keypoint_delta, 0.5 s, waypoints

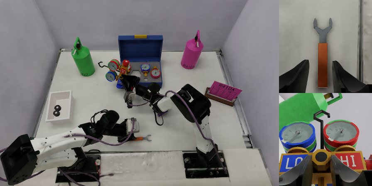R -86 770 562, -92 -17 35, 29 -91 30, 22. L -21 859 284, 85 53 7, 7 2 -100, 27. Camera 939, 0 85 52, 100 0 0

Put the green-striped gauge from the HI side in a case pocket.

R498445504507487510495529502 L498502500499501498502502489
